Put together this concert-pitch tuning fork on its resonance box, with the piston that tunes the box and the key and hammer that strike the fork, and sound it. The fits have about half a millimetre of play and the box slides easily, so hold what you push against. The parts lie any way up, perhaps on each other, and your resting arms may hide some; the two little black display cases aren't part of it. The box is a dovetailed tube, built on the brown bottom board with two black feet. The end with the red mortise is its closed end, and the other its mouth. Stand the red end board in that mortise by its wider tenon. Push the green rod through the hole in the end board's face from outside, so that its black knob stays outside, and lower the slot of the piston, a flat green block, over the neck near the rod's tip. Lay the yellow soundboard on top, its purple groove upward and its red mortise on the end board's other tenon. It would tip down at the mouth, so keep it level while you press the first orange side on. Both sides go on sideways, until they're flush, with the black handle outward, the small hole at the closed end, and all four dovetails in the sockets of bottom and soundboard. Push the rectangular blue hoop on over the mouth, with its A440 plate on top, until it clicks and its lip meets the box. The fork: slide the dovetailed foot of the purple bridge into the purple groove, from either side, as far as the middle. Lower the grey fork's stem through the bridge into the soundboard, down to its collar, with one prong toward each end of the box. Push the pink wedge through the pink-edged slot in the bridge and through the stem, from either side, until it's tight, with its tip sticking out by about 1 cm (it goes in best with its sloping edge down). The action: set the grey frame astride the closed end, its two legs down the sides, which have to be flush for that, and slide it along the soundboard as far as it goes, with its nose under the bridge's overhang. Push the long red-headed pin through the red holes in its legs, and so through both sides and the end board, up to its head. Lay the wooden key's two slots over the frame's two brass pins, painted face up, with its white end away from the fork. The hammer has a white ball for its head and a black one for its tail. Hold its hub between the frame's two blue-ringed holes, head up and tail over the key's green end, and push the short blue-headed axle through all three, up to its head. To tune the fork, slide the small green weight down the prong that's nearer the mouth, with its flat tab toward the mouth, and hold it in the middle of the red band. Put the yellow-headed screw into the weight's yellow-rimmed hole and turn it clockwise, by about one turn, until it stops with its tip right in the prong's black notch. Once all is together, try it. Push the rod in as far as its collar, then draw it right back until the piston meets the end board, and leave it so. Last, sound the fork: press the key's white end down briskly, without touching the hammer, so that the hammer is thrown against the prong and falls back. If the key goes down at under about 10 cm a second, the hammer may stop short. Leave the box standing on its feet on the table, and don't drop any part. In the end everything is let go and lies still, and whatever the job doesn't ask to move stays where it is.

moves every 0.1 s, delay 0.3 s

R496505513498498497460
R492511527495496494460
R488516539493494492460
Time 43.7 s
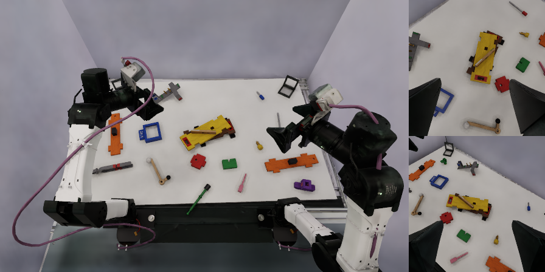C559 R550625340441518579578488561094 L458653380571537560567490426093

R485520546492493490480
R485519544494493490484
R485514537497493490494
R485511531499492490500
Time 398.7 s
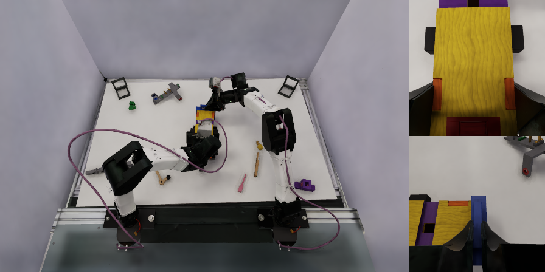C559 R500717421406534506507500600010 L498728380507551586600501491084

R502502494497502497491
R501501495497502497491
R501501496497502497491
R501501496496502498491
R501501496496501498491
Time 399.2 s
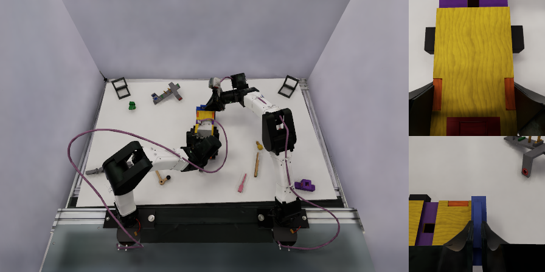C559 R500717421406534507507499600010 L498728380507551586600501491084

R502501496496501498491
R501501496497500499491
R502501496497500499491
R501501496497500499491
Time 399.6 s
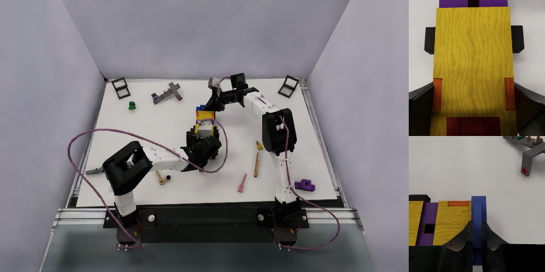C559 R499717421407535508508499600010 L498728380507551586600501491084

R501501496497500499491
R501501497
R501501497
R500501497
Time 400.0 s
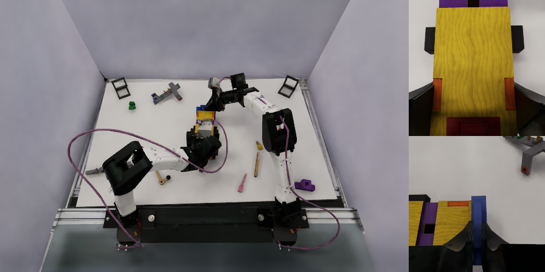C559 R500717421407536508509499600010 L498728380507550586600501491084

R500501497
R500501497
R500501497
R500501497
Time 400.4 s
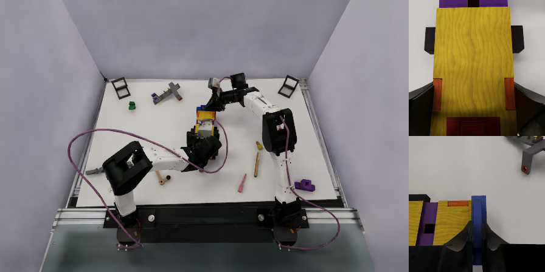C559 R500717421407537508509499600010 L498728380507551586600501491084

R500501497
R500501497
R500501497
R500501497497500501516
R500501497497500501516
R500501497498500501515
R500501503
R500501504
R499501504
R499501504
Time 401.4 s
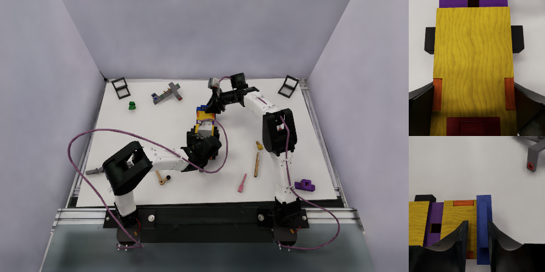C559 R500717419407537507509504600026 L498728380507551586600501491084

R499499507
R499498511
R504493510
R509488509
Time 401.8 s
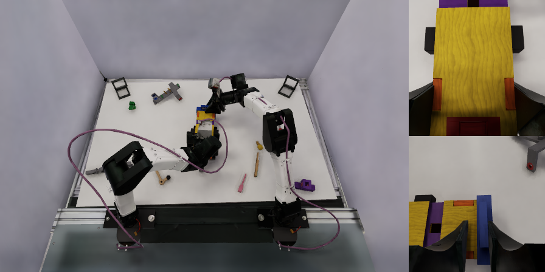C559 R500717419407537507509504600026 L498728380507551586600501491084

R514485508
R516481507503499501500
R522475506503499501500
R525469506504499502500
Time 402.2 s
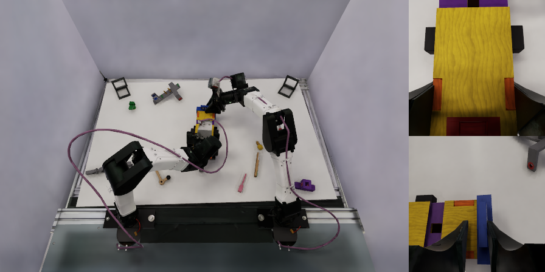C559 R500717419408537507509505599026 L499728380507551586600501491084

R528467506505500502500
R529464507507501502500
R536461509508504500500
R542458512510507499500
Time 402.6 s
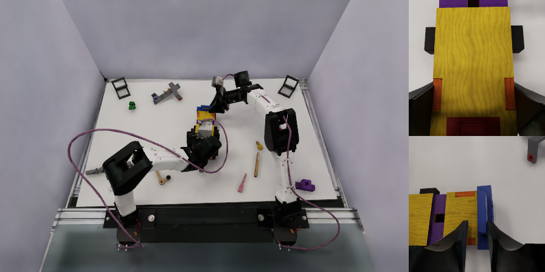C559 R505716418408539506510509599027 L499728380508551586600501490084

R533461516514506500500
R537465517515507498500
R540472515514509497500
R547476515513511495500
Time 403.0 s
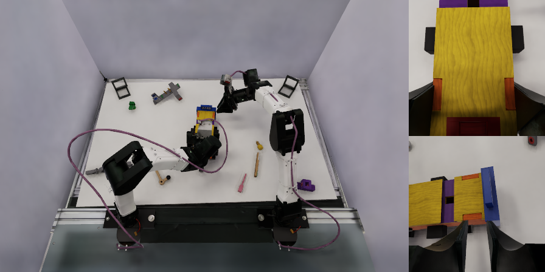C559 R517711416409541508516517597027 L498728380508551586600501491084

R541479517514510495500
R543476518515511494500
R543477515514511493500
R548478512513512492500
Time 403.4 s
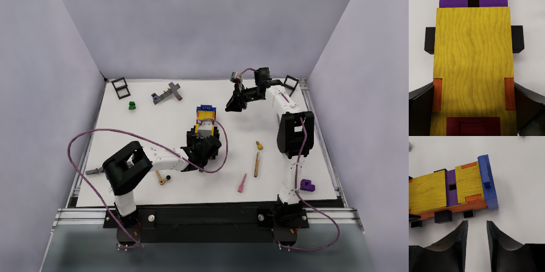C559 R527708415411543515525519595027 L498728380508551586600501491084

R542478516514511492500
R544479514513511492500
R545481510512512491500
R550483506510513491500
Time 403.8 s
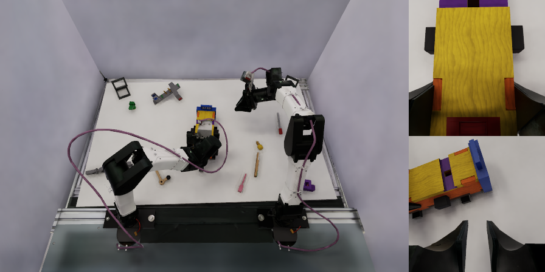C559 R538705413415547523535518592027 L498728380508551586600501491084

R544482509511511491500
R545481508511512491500
R544483504511512490500
R550486499509513490500
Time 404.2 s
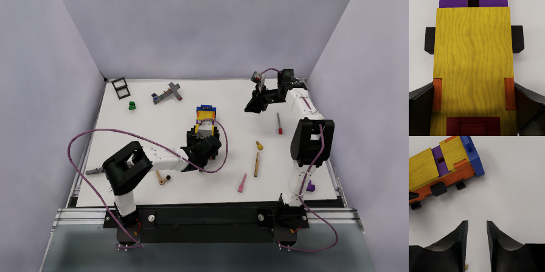C559 R547704410419550530544519588027 L498728380508551586600501491084

R544484505510511491500
R544484504510512490500
R543487500509512490500
R548489493507514489500
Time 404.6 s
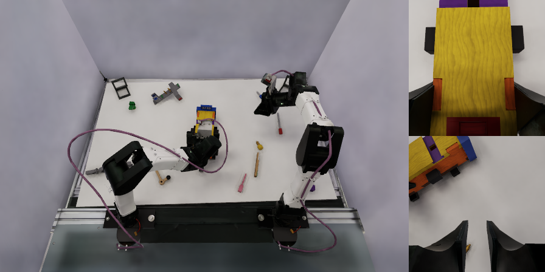C559 R559702405426555538555518581027 L498728380508551586600501491084

R544486500509512490500
R544486499509512489500
R542490495507512489500
R547493488505514488500
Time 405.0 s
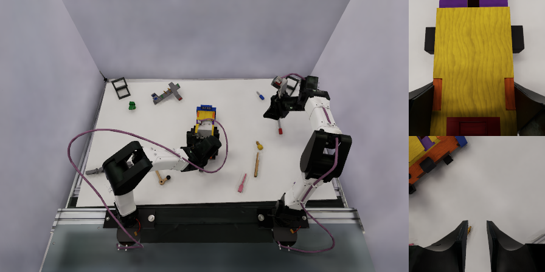C559 R567701400431558543563518575027 L498728380508551586600501491084

R542491494507512489500
R541491493507512488500
R541493490506513488500
R545496484504515488500
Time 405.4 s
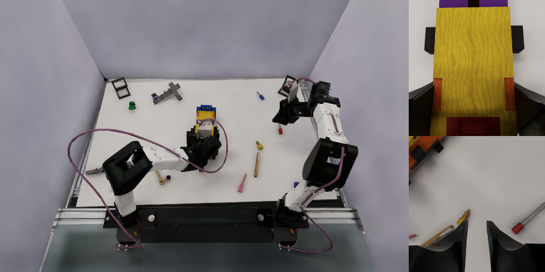C559 R576701393439562549572518567027 L498728380507551586600501491084

R540493491505512488500
R539493490505512488500
R538496487504512488500
R542500478502515487500
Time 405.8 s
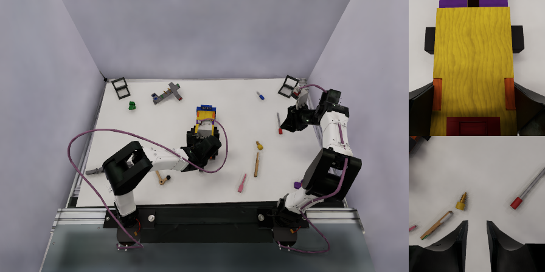C559 R583702385448566554580517557027 L498728380507551586600501491084

R537496487504512488500
R535496486504512487500
R535499484503513487500
R538503476501515487500
